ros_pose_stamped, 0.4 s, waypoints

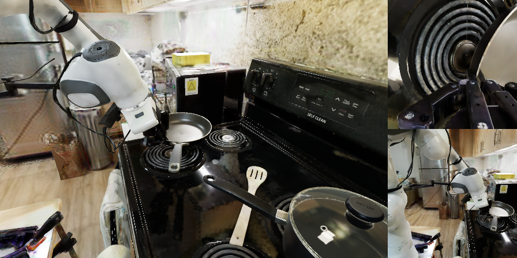R 492 205 141, 41 34 -85, 65 55 53, 5. Camera 353 -383 477, 34 83 -44, 93 -38 0
pose: {position: {x: 0.4923, y: 0.2050, z: 0.1411}, orientation: {x: 0.406, y: 0.871, z: 0.249, w: 0.118}}
gripper: {position: 0.0047}

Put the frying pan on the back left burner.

pose: {position: {x: 0.5529, y: 0.2062, z: 0.1859}, orientation: {x: 0.325, y: 0.906, z: 0.253, w: 0.100}}
gripper: {position: 0.0003}
